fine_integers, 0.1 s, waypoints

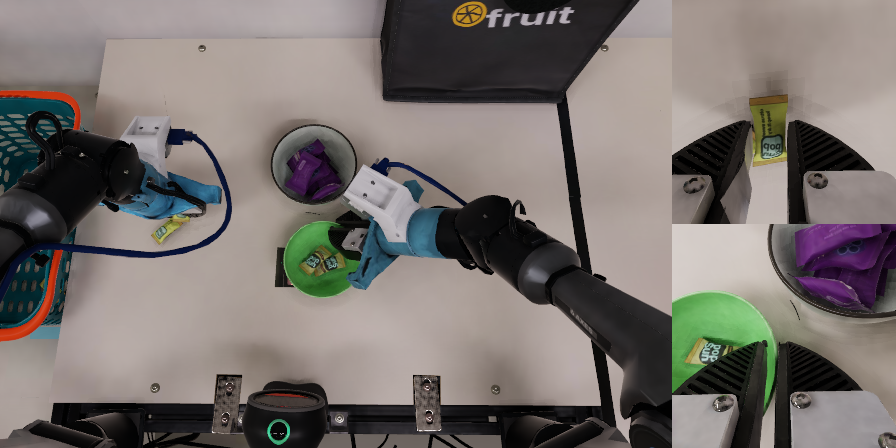R 287 -27 194, 22 64 -74, 85 -49 -17, 7. L 320 211 183, 13 -1 -99, 1 -100 1, 22. Camera 109 -25 847, 27 1 -96, 0 -100 -1
28658,-2696,19404,-22408,-11994,-7224,650,32006,21144,18284,31206,133,2069,2220

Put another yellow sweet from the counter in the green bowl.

28697,-2665,19423,-22381,-11969,-7118,0,29620,14558,23032,29959,-3852,5447,0
